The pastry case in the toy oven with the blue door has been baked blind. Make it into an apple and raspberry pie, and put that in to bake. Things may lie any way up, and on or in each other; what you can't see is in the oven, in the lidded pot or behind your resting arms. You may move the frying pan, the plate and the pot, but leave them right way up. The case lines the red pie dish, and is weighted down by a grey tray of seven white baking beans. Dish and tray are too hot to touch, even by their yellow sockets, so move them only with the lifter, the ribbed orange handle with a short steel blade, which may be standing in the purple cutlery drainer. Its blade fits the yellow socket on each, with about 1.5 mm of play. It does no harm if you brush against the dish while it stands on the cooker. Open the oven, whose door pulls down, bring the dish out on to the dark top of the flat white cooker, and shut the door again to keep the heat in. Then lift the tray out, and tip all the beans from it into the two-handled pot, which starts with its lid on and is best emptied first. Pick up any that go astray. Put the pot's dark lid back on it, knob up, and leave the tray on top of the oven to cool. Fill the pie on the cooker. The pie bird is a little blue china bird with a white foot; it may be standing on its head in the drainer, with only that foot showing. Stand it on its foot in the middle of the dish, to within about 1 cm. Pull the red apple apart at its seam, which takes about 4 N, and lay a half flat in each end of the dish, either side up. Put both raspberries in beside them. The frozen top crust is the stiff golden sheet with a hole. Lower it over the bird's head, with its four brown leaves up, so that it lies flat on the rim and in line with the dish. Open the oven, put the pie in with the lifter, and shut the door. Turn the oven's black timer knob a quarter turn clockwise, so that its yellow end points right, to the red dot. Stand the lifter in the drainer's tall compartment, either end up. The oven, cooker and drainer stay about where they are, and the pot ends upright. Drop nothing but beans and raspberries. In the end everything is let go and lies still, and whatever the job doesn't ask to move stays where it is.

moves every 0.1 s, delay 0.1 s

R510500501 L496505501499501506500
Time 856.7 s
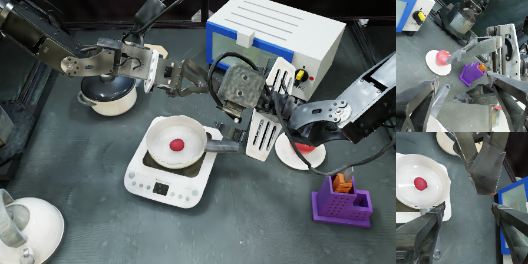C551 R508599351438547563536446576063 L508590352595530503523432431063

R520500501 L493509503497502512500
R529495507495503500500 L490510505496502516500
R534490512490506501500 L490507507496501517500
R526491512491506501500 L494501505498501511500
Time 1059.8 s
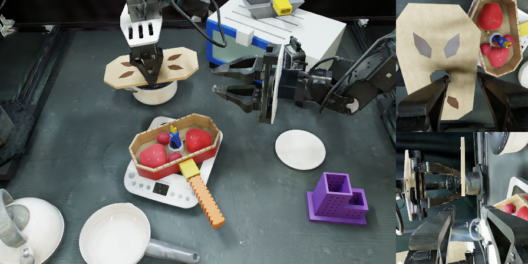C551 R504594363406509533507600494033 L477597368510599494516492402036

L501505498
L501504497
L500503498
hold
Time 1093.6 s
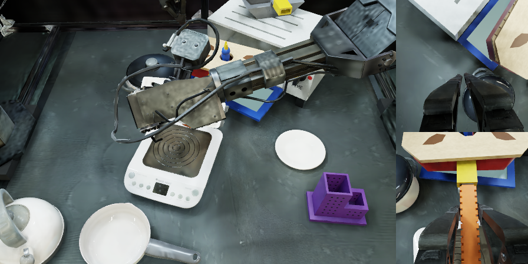C551 R500611366536561570589501453021 L490600416534594504514499401002

R502512511501507500490
R502511509501505500490
R502510508501505499490
R501509508501505499490
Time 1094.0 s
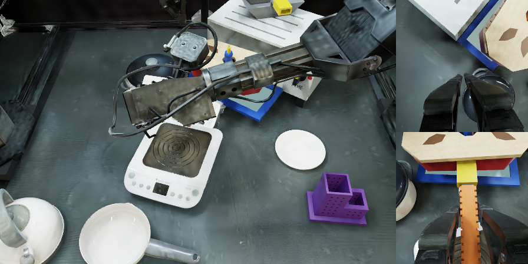C551 R500614369540562568585501448021 L490600416534594504514499401002

R502510507502505499490
R502509508502505500490
R502507507501504499490
R501505505
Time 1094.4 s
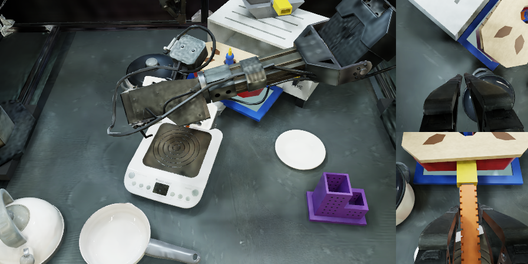C551 R500616371543561566583502445021 L490600416534594504514499401002

R502503503
R502503502
R502503502
R502503503
R501502503
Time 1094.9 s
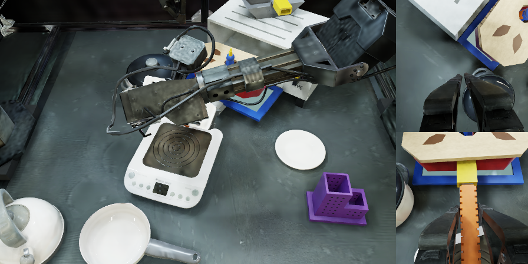C551 R500617371544561566582501443021 L490600416534594504514499401002

R501501503
hold
hold
hold
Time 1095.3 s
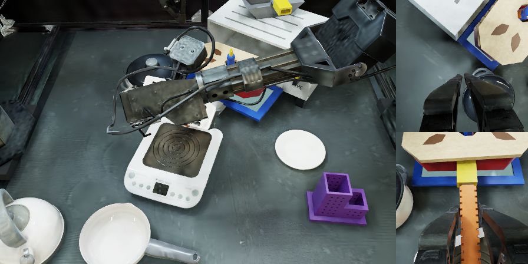C551 R500617372545561565582501443021 L490600416534594504514499401002

hold
R504504503
R508508508
R511509512
R512504514500500502490
R515498520
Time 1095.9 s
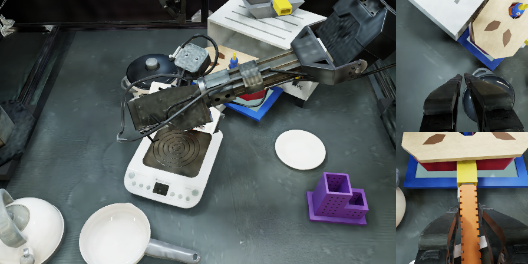C551 R503623375546559566582500443021 L490600416534594504514499401002

R518495524
R521493528
R522492530
R522492530
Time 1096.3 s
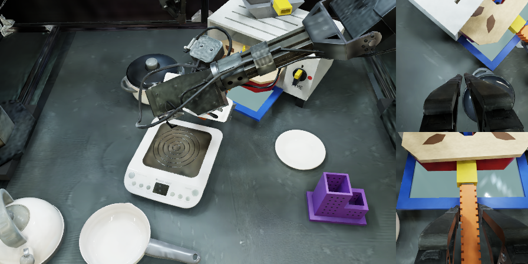C551 R510624383546559566582501443021 L490600416534594504514499401002

R522492530
R522493530
R522494528
R515493519
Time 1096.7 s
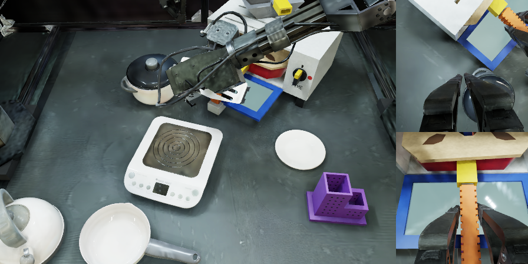C551 R517623394545560566582501443021 L490600416534594504514499401002

R513493517
R511495513
R509494512
R506495507
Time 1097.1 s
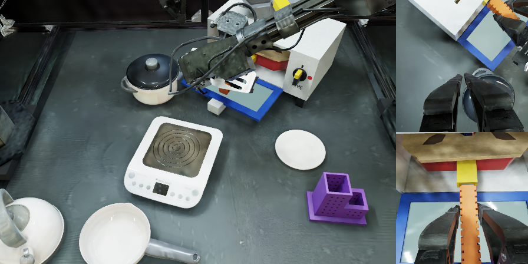C551 R521623400545560566582501443021 L490600416534594504514499401002

R503495502
R501499500
R501502499499499502490
R500504499496500503490
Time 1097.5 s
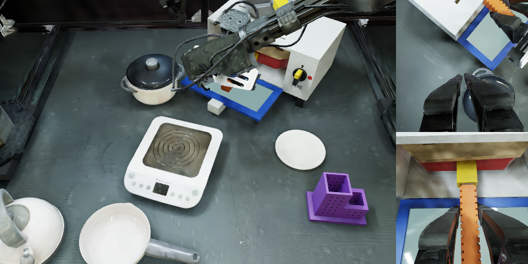C551 R522623401545560566582502443021 L490600416534594504514499401002

R501505499494500504490
R501501499495501503490
R502501499496500502490
R503502498
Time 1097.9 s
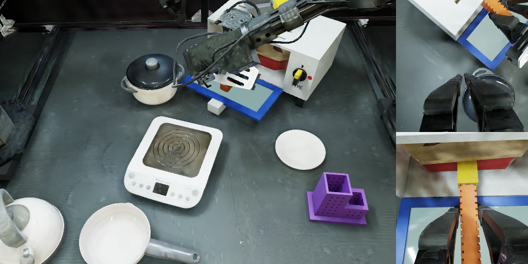C551 R522624402543563564582503442021 L490600416534594504514499401002

R503502498
R503502497
R503502498
R503502498
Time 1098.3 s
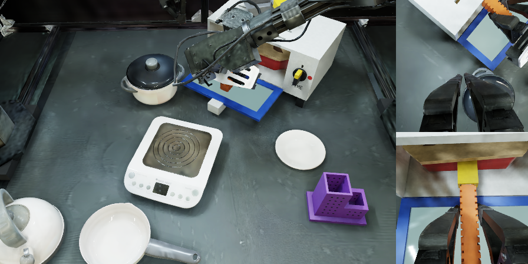C551 R522624402542564564582503443021 L490600416534594504514499401002

R502502498
R501502499
hold
R499501496
R497501494
R496502494
R494501492
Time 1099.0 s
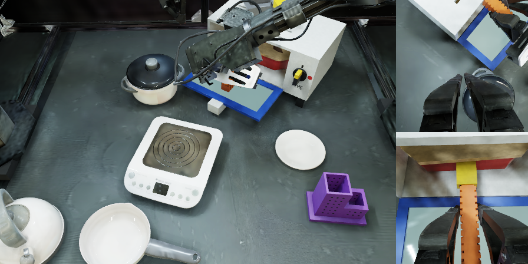C551 R522624401542565563582502443021 L490600416534594504514499401002

R492501491
R493502493
R494502494
R495502495
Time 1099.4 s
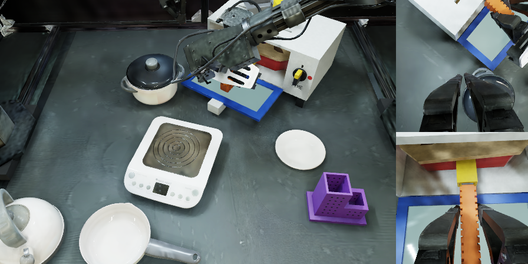C551 R522624400543566562581502441021 L490600416534594504514499401002

R495502495
R495503495
R495503495
R496503495
R497501497
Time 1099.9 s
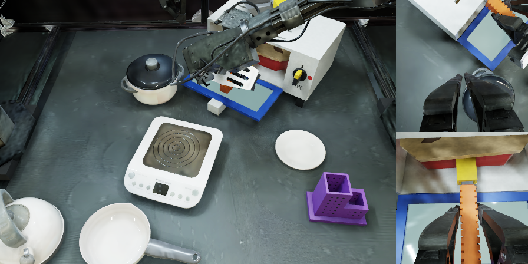C551 R521624400543565562581502442021 L490600416534594504514499401002

R498502499
hold
hold
hold
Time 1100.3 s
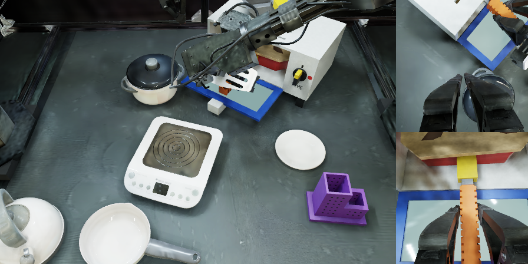C551 R521624399543565563582502442021 L490600416534594504514499401002

hold
hold
R500498500500499500490
R502497500500498500490
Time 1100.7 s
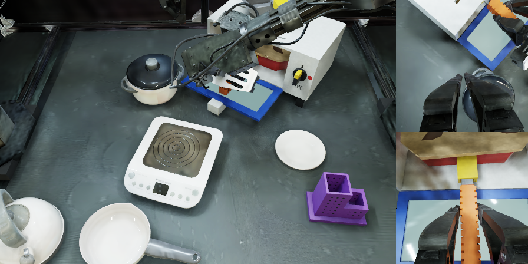C551 R521624399543565563582502443021 L490600416534594504514499401002

R502497500
R502497500
R500496498
R499496495
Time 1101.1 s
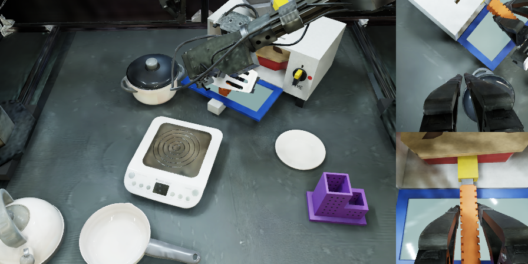C551 R520625399542565563583502444021 L490600416534594504514499401002

R498496496
R497496494
R496497493
R497497495
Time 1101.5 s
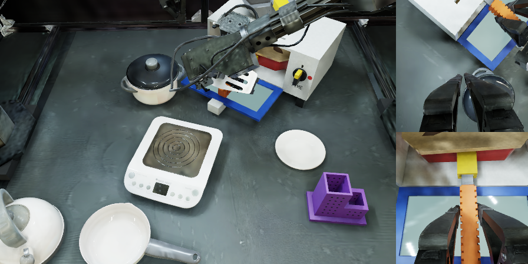C551 R520624397542565563583502444021 L490600416534594504514499401002

R498498497
R500498499
R501498501
R501498501
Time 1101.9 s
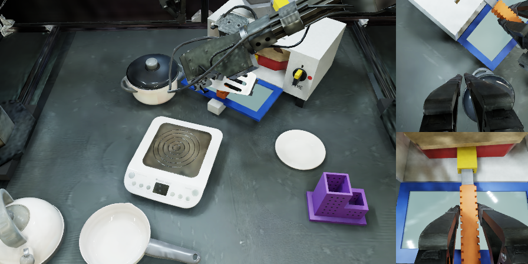C551 R519624396541566563583502444021 L490600416534594504514499401002

hold
R501498501
hold
hold
hold
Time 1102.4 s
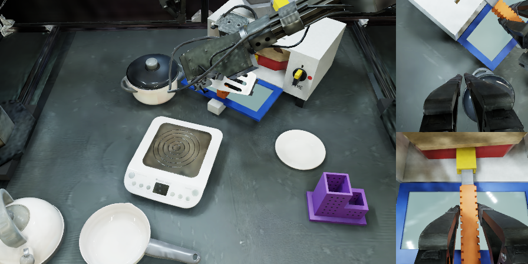C551 R519624396541566563583502444021 L490600416534594504514499401002

R497499497
R494499492500500499490
R488500483
R483500475
R490495470494494497490
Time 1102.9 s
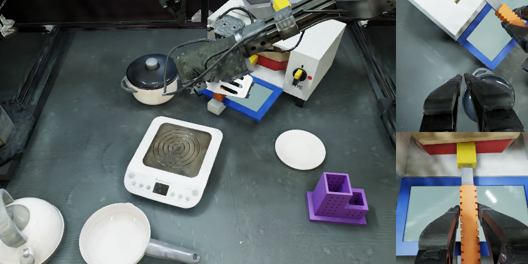C551 R517624393542565563582501443021 L490600416534594504514499401002

R499490470489489495490
R507485472486487494490
R511479475485486495490
R513477476484486495490
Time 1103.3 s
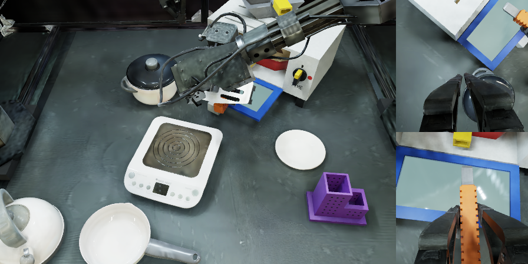C551 R517622383540569560589488455021 L490600416534594504514499401002

R514477476484486495490
R515477475484486495490
R515478475483486495490
R515477475483485495490
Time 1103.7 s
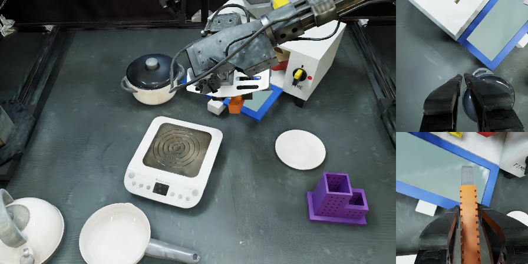C551 R521615374536577553593473476021 L490600416534594504514499401002

R515477476484486495490
R516479475484486495490
R516479475484486494490
R516479475483486494490
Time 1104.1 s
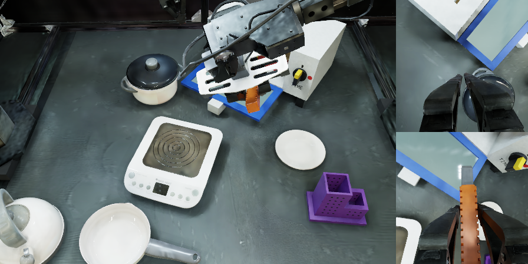C551 R526609366534583543593462500021 L490600416534594504514499401002

R517480475483486494490
R516480475484486494490
R516481475484486494490
R517482475484486494490 L503499495505503501500
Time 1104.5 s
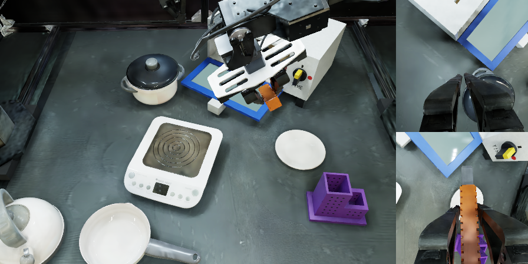C551 R531602358535588533586456525021 L490600416534594504514499401002

R517483475483486494490 L505499489509507502500
R516484474483486494490 L509499482513511503500
R517486474483486493490 L510500478515513503500
R516486474483486494490 L509503479516514503540
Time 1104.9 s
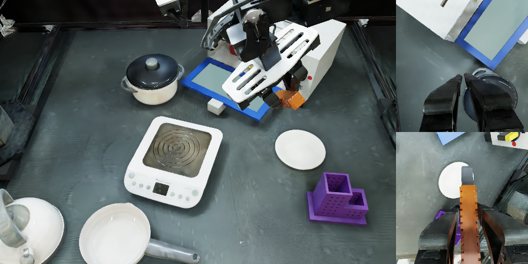C551 R537597349538590522575456549021 L492600412531594511506510401002

R516487475484486494490 L508505480516514504540
R516488474483486494490 L509507481517514503540
R516489473483486494490 L509510481517514503528
R516491473483486494490 L509512480517514503516
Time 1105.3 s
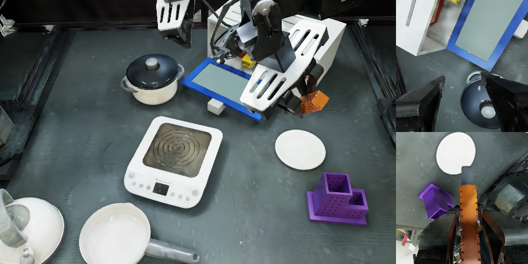C551 R542593341543589512560461570021 L495603404530593523489528405051

R516493474483486493490 L509514480517514504505
R516495474483486493490 L509518480516514504500
R516497474483486493490 L509524480516514504500
R517500474483486493490 L508527482516513505500
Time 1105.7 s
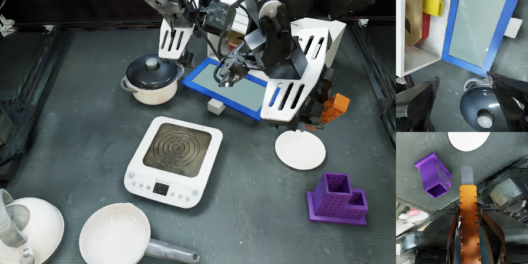C551 R547591333549587504543472586021 L498607397532588536472545415062

R516503476485487493490 L508527483515513505500
R512504482489491494490 L506521487511510504500
R511506483490492495490 L505517491509507502500
R511508484490492494490 L504515493507506502500
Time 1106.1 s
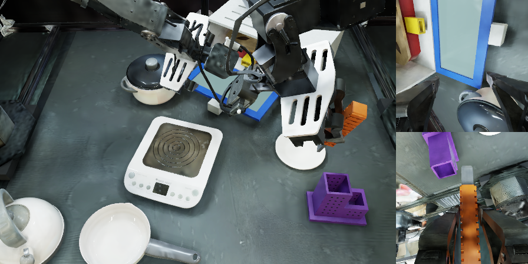C551 R551591326555584498527484595021 L501614391533583545460555427062

R510508484490492494490 L503515494506505502500
R509507487492494495490 L502512493505505502500
R508507489493496496490 L501508496503503502500
R507507490494496496490 L500506499
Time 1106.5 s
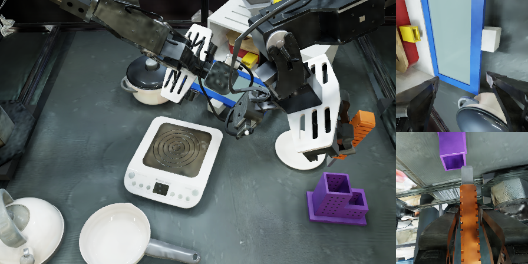C551 R554592322559581496518492598021 L502618389535581548455559433062

R506507490494496496490 L499504501
R507507490495496496490 L499505501
R507507490494496496490 L500504500
R506506492495497497490 L500503500
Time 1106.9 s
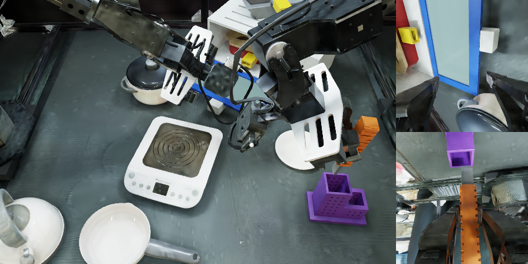C551 R555593320561579495512497599021 L502618389535581548454559433062

R504505494497499498490 L499503501
R503504496
R503504496
R503503497
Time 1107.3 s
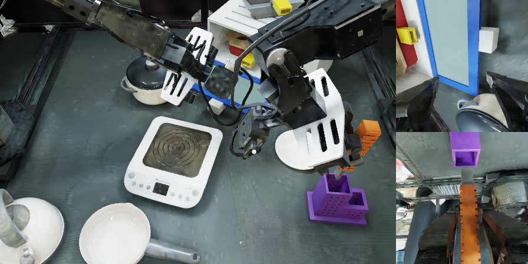C551 R556594319562578494510499599021 L502619389534581548454559434062

R503503497
R503502497
R502502498
hold
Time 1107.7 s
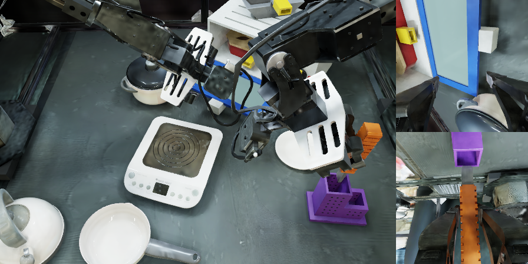C551 R557595318563578493510500599021 L502619389534581548454559434062

hold
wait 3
R500503502500500497490 L503506504
R500505503500499495490 L506512508
R500504503500500496490 L509516511
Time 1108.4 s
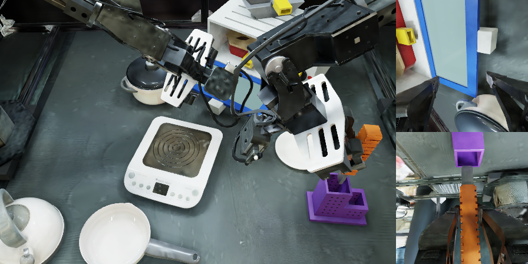C551 R557596318565576494510500600021 L502621389534581548453559434062

R499500502 L511515515501499498500
R498506501 L512513516
R498513502 L512512514
R498520502 L509505510
